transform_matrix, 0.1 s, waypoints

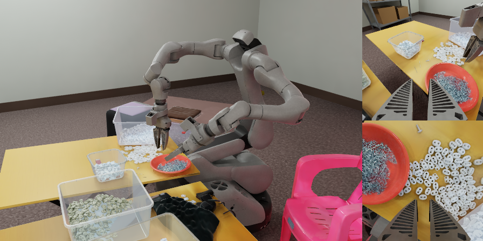R 472 25 45, 0 0 -100, 55 -83 0, 29. L 517 310 125, 52 -56 -65, -73 -68 0, 39. Camera 974 1683 822, -33 -88 -34, -94 35 0
right matrix: 0.833 0.554 0.000 0.472 0.554 -0.833 -0.003 0.025 -0.002 0.003 -1.000 0.045; gripper: 0.029
left matrix: 0.443 -0.732 0.519 0.517 -0.474 -0.682 -0.557 0.310 0.761 0.001 -0.649 0.125; gripper: 0.039

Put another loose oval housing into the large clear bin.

right matrix: 0.839 0.544 0.000 0.472 0.544 -0.839 0.007 0.024 0.004 -0.006 -1.000 0.036; gripper: 0.031
left matrix: 0.446 -0.729 0.519 0.517 -0.473 -0.684 -0.555 0.310 0.760 0.003 -0.650 0.125; gripper: 0.040
